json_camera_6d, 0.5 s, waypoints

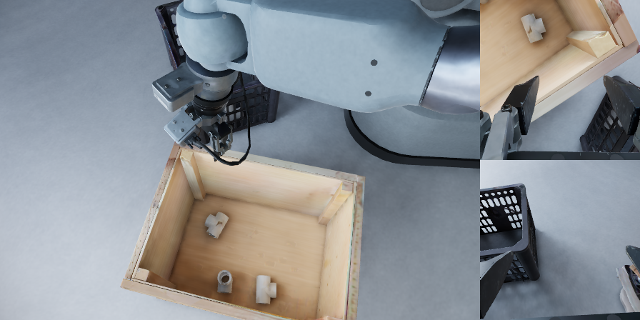R 78 -717 887, -79 41 45, -21 -88 43, 101. L -69 -23 653, -13 49 86, -68 -68 28, 60. Camera 862, -2 -46 -89
{"right": {"position": [0.078, -0.717, 0.887], "rotation": [-0.571, -0.250, -0.782, -0.210, -0.876, 0.433], "gripper": 0.101}, "left": {"position": [-0.069, -0.023, 0.653], "rotation": [-0.721, 0.552, -0.418, -0.681, -0.677, 0.280], "gripper": 0.060}}

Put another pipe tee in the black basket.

{"right": {"position": [0.078, -0.717, 0.887], "rotation": [-0.571, -0.250, -0.782, -0.210, -0.876, 0.433], "gripper": 0.101}, "left": {"position": [-0.061, 0.087, 0.702], "rotation": [-0.589, 0.710, -0.386, -0.808, -0.524, 0.269], "gripper": 0.061}}
